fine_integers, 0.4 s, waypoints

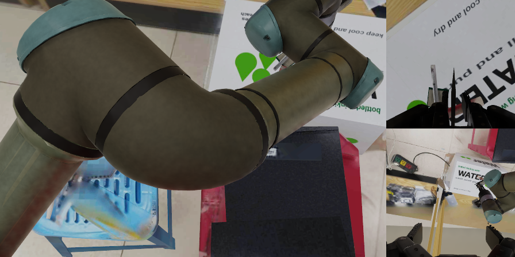R 377 -363 872, 50 0 -87, -2 100 -1, 88. L 631 -150 285, -1 0 -100, -75 -67 0, 21. Camera 146 -8 1285, 30 9 -95, 2 -100 -9
37732,-36268,87248,-260,26188,-82,8758,63114,-14959,28545,28649,-12832,-71,2148

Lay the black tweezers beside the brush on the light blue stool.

37733,-36267,87249,-260,26188,-82,8760,63110,-14826,25301,28593,-12973,-96,2175
